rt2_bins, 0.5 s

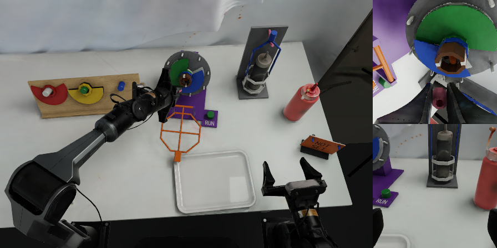R 179 -281 181, 97 8 -25, 9 -100 1, 100. L 422 19 190, 63 -49 -60, 63 -13 77, 13. Camera -5 -8 871, 42 0 -91, -2 -100 -1

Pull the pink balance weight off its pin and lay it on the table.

0 128 128 128 128 128 128 0 114 154 97 174 173 104 255
